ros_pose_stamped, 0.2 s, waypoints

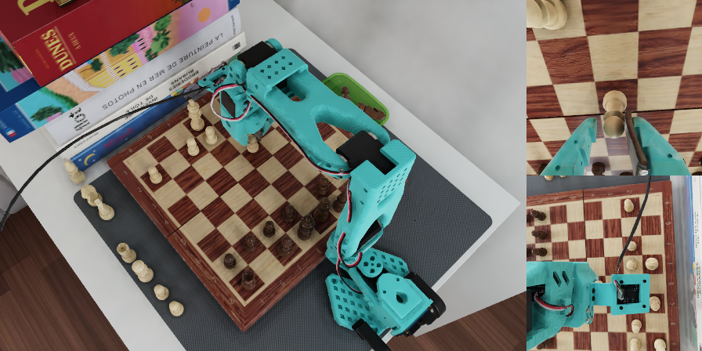R 214 -14 67, 9 0 -100, -3 -100 0, 10. Camera -26 180 559, 34 -29 -89, -64 -77 1
pose: {position: {x: 0.2140, y: -0.0139, z: 0.0670}, orientation: {x: 0.999, y: -0.014, z: 0.046, w: 0.001}}
gripper: {position: 0.0098}

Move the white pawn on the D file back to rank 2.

pose: {position: {x: 0.2142, y: -0.0163, z: 0.0662}, orientation: {x: 0.999, y: -0.015, z: 0.046, w: 0.001}}
gripper: {position: 0.0000}
